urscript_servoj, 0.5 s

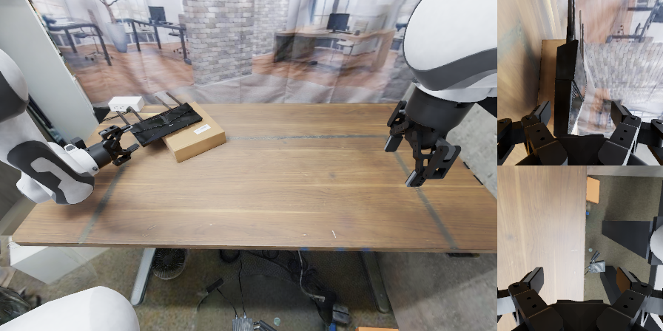R joints -1 -41 0 -154 -1 112 44, 323 -261 306, -2 -1 -100, -100 0 2, 85. L joints 31 46 4 -108 -110 103 20, 663 450 98, 84 -54 -9, 6 -6 100, 73. Camera 16 18 628, 69 2 -72, 1 -100 -2
servoj([-0.0140, -0.7190, -0.0052, -2.6957, -0.0200, 1.9536, 0.7720]) # right
rq_move(0) # right
servoj([0.5371, 0.7989, 0.0693, -1.8821, -1.9237, 1.7912, 0.3533]) # left
rq_move(37) # left

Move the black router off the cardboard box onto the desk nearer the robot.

servoj([0.5430, 0.9575, 0.1094, -1.6102, -1.6950, 1.6760, 0.1916]) # left
